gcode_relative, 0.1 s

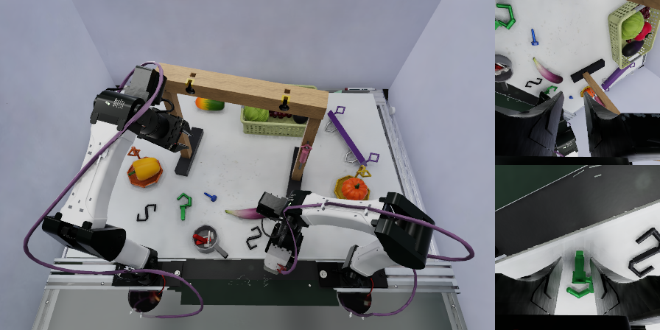R 77 -102 21, -35 13 -93, 38 92 -2, 39. L 282 178 302, 42 -17 -89, 80 -40 45, 30. Camera -172 21 944, 51 -1 -86, 0 -100 1

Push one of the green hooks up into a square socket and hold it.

T1 G91 G1 X0.1 Y0.0 Z0.5 A0.0 B0.0 C0.0 S38.2
T2 G91 G1 X0.0 Y0.0 Z0.0 A0.0 B0.0 C0.0 S28.7
